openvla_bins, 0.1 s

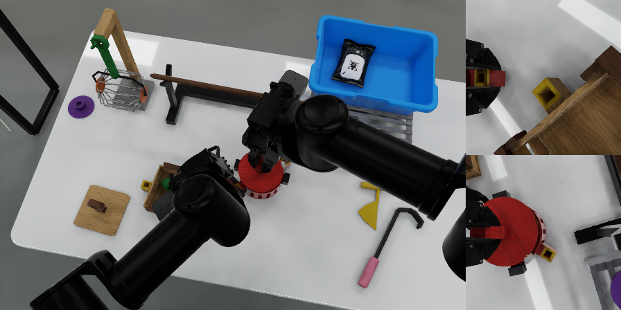R 66 18 843, 0 38 92, 87 46 -19, 14. L 2 86 906, 30 21 93, -50 -80 34, 20. Camera 896, 0 -39 -92

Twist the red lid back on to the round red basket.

129 128 130 127 129 128 0 128 128 128 128 128 128 20
